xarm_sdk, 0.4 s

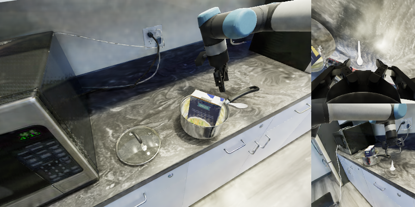R 697 -27 86, -32 -22 -92, 57 -82 0, 85. Camera 341 467 492, 68 -30 -67, -47 -88 -8
arm.set_servo_cartesian([696.6, -27.1, 85.8, -179.8, 22.7, 34.8])
arm.set_gripper_position(847)

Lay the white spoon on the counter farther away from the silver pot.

arm.set_servo_cartesian([690.9, -25.9, 73.1, -179.7, 22.8, 34.9])
arm.set_gripper_position(446)
